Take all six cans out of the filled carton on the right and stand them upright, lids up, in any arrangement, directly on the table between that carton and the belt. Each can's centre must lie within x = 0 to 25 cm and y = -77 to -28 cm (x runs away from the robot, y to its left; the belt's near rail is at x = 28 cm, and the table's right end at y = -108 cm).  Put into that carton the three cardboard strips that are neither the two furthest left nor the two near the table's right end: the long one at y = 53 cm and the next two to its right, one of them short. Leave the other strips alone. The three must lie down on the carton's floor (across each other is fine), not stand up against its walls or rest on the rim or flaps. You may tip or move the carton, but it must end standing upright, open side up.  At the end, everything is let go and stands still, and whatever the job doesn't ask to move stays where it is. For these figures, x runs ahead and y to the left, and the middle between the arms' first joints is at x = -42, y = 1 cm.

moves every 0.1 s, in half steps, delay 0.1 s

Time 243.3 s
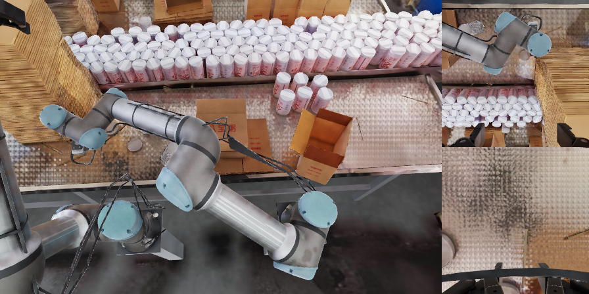C562 R360745389498597524401500490048 L381594376497587550400500495087

R492522502
R498508500
hold
R502492500
R504490500
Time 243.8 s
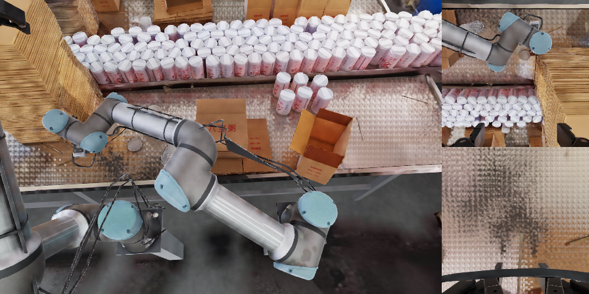C562 R359749389498597524401500490048 L381594376497587550400500495087

R504490500
R504490500
R502490500
R502494500
hold
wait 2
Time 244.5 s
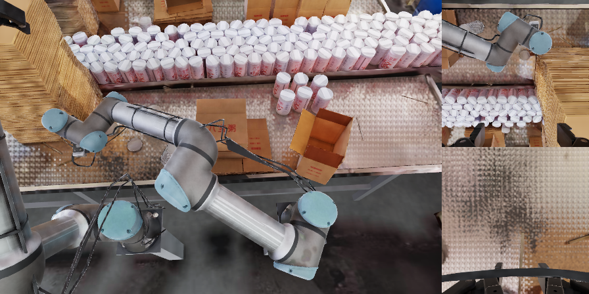C562 R359747389498597524401500490048 L381594376497587550400500495087

hold
hold
R498508504500502500472
R496512508500502500472
R495516510500502500472
R495518510
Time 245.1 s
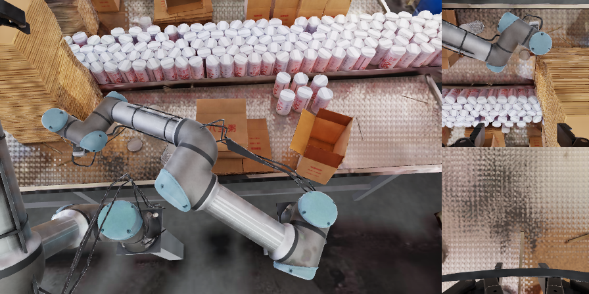C562 R359747390497597524400500490037 L381594376497587550400500495087

R498516508500502500483
R498516508
R498514508
R498514508
R498514508
